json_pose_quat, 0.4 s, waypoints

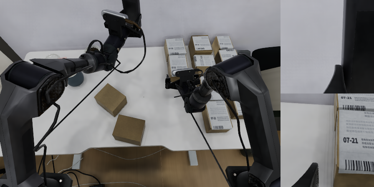R 459 -174 91, 89 7 -44, 9 -100 4, 99. L 567 32 343, 90 -43 7, -43 -90 0, 62. Camera -1 3 770, 48 1 -88, -3 -100 -3
{"right": {"position": [0.459, -0.174, 0.091], "rotation": [0.009, -0.848, -0.049, -0.528], "gripper": 0.099}, "left": {"position": [0.567, 0.032, 0.343], "rotation": [0.161, 0.664, -0.151, 0.715], "gripper": 0.062}}

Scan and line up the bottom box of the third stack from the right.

{"right": {"position": [0.352, -0.105, 0.113], "rotation": [0.115, -0.838, -0.268, -0.461], "gripper": 0.100}, "left": {"position": [0.567, 0.032, 0.344], "rotation": [0.161, 0.663, -0.151, 0.715], "gripper": 0.045}}
